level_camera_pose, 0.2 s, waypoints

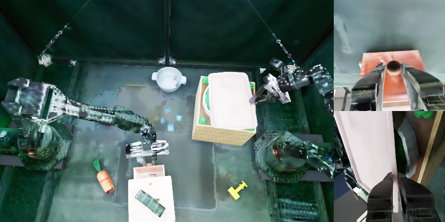R 305 712 363, -69 72 -2, 72 69 -4, 7. L -61 868 168, 4 92 -39, 99 0 11, 22. Camera 927, 0 91 41, 100 -1 0
R576678341431572498572569496007 L485717292504592461599500511022

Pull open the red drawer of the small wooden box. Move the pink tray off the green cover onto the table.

R576675342431572501572569498000 L484717298503592462599501511000
